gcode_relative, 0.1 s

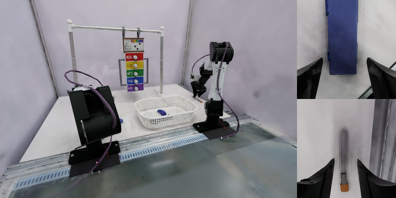R 349 -466 33, 54 -1 -84, -2 -100 0, 38. L 135 258 42, 44 -49 -75, -74 -68 1, 74. Camera -499 243 456, 86 -30 -40, -33 -94 0

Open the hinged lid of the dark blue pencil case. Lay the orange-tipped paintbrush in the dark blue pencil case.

T1 G91 G1 X0.4 Y0.0 Z-0.2 A0.0 B0.0 C0.0 S37.9
T2 G91 G1 X0.0 Y0.0 Z0.0 A0.0 B0.0 C0.0 S74.8
